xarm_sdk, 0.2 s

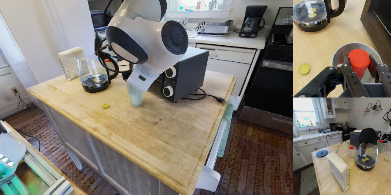R 470 -214 134, 44 68 -59, 83 -55 -2, 34. Camera 33 -565 399, 69 47 -55, 54 -84 -4
arm.set_servo_cartesian([469.9, -213.7, 133.7, -178.0, -53.7, 54.8])
arm.set_gripper_position(324)

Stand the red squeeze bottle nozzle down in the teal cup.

arm.set_servo_cartesian([469.8, -214.2, 133.8, -178.0, -53.7, 54.7])
arm.set_gripper_position(46)
